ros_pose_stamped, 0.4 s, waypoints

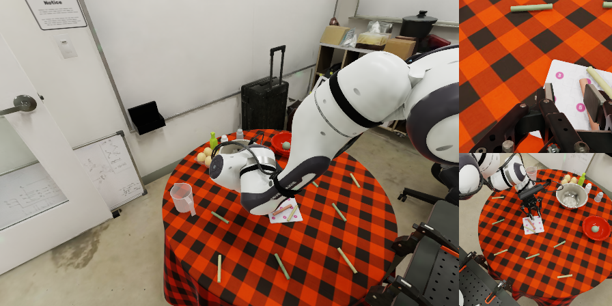R 595 18 64, -23 -68 -70, -91 40 -8, 39. Camera 304 512 709, 59 -52 -62, -69 -73 -4
pose: {position: {x: 0.5950, y: 0.0179, z: 0.0640}, orientation: {x: 0.493, y: -0.779, z: 0.244, w: 0.301}}
gripper: {position: 0.0393}

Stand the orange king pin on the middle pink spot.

pose: {position: {x: 0.5747, y: 0.0550, z: 0.0478}, orientation: {x: 0.545, y: -0.711, z: 0.270, w: 0.354}}
gripper: {position: 0.0398}
